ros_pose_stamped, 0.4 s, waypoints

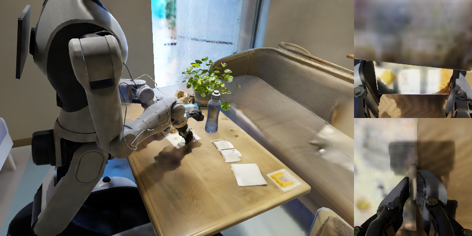R 393 -49 12, 42 8 -91, 19 -98 0, 8. L 313 111 34, 42 6 -91, 13 -99 0, 79. Camera -57 -898 720, 35 78 -51, 91 -41 0
right_pose: {position: {x: 0.3928, y: -0.0493, z: 0.0120}, orientation: {x: -0.972, y: -0.094, z: -0.216, w: 0.021}}
right_gripper: {position: 0.0085}
left_pose: {position: {x: 0.3126, y: 0.1115, z: 0.0336}, orientation: {x: -0.974, y: -0.066, z: -0.216, w: 0.015}}
left_gripper: {position: 0.0788}

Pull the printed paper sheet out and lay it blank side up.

right_pose: {position: {x: 0.3927, y: -0.0510, z: 0.0156}, orientation: {x: -0.972, y: -0.094, z: -0.216, w: 0.021}}
right_gripper: {position: 0.0019}
left_pose: {position: {x: 0.3122, y: 0.1113, z: 0.0391}, orientation: {x: -0.974, y: -0.065, z: -0.216, w: 0.015}}
left_gripper: {position: 0.0716}
